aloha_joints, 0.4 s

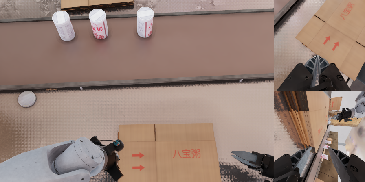R joints -70 -2 15 -83 -64 -29 -62, 300 -313 90, 44 85 -29, 4 31 95, 47. L joints 17 -32 8 -128 -95 54 28, 312 73 87, 21 -29 -93, -83 -56 -1, 0. Camera 161 11 941, 41 -2 -91, -5 -100 0
[0.297, -0.563, 0.134, -2.228, -1.656, 0.937, 0.483, 0.00, -1.216, -0.037, 0.266, -1.448, -1.118, -0.504, -1.081, 0.57]

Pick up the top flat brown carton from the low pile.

[0.215, -0.609, 0.251, -2.220, -1.681, 0.886, 0.491, 0.00, -1.226, -0.058, 0.255, -1.421, -1.170, -0.472, -1.111, 0.55]
